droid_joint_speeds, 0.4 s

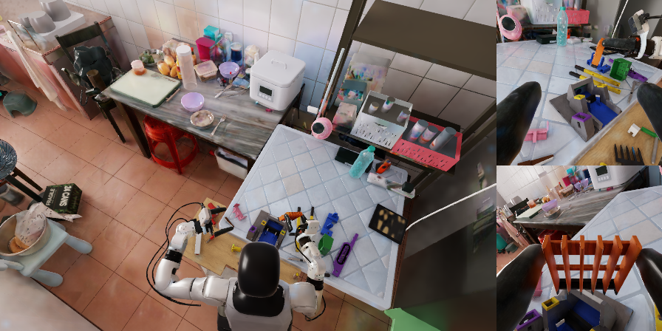R joints -12 -13 -19 -38 52 50 0, 322 -140 187, 94 32 -11, 25 -88 -40, 73. L joints -7 76 9 -10 -73 14 -57, 271 135 235, 38 -92 -6, -91 -39 13, 82. Camera -139 36 1199, 57 3 -82, 8 -100 2

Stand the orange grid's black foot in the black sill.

[-0.79, 0.53, 0.12, 0.26, -0.05, 0.52, -1.31, 0.61, 0.01, 0.00, 0.00, 0.00, 0.00, -0.01, 0.00, 0.00]
